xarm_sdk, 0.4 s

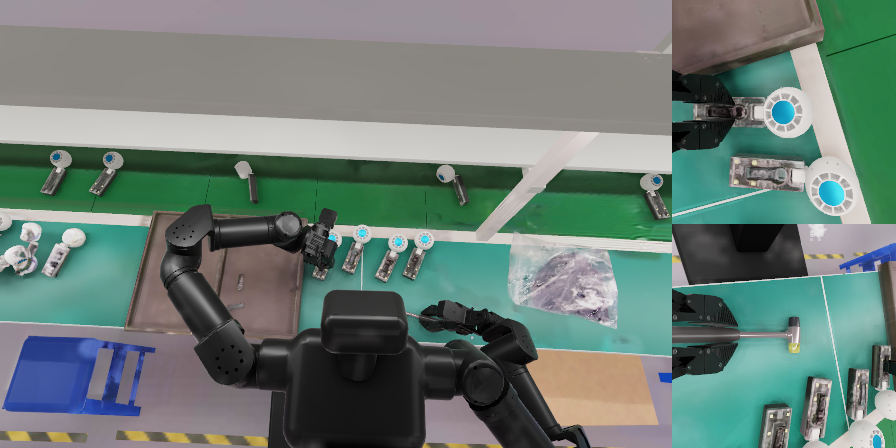R 174 -248 18, 13 49 -86, 97 -26 0, 22. L 341 87 37, 0 0 -100, -32 -95 0, 17. Camera -33 44 1276, 39 0 -92, 3 -100 1
right.set_servo_cartesian([174.4, -247.6, 18.5, 180.0, -30.3, 75.2])
right.set_gripper_position(173)
left.set_servo_cartesian([341.1, 86.5, 37.4, -179.9, 0.0, -18.5])
left.set_gripper_position(135)

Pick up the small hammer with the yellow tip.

right.set_servo_cartesian([174.6, -248.5, 30.2, 180.0, -30.3, 75.2])
right.set_gripper_position(0)
left.set_servo_cartesian([341.1, 86.2, 37.5, -180.0, 0.1, -18.4])
left.set_gripper_position(253)
